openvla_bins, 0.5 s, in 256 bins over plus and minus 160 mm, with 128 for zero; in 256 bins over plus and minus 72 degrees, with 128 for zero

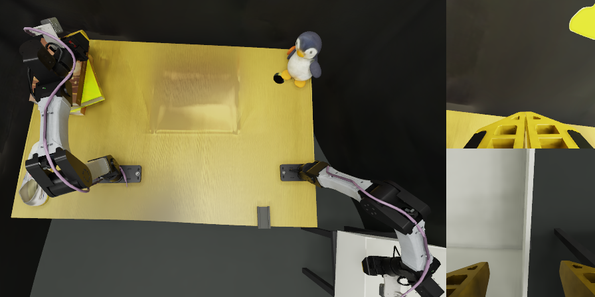R 565 446 960, -5 46 89, -100 -8 -2, 56. L -446 -361 814, 26 -88 40, 90 6 -44, 0. Camera 1300, 4 -20 -98

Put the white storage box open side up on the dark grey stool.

128 128 128 128 128 128 152 128 128 128 128 128 128 0
